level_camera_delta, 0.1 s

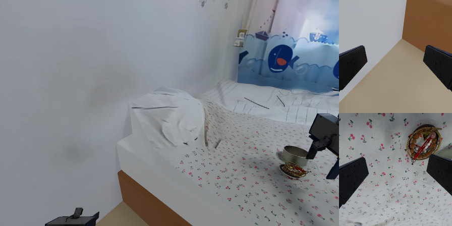R 541 427 438, 0 100 1, 3 -1 100, 86. L -388 761 466, -1 68 73, 100 1 1, 86. Base. Camera 561, 0 44 90, 100 0 0

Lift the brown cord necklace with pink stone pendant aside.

R500500500 L500500500 B507493511
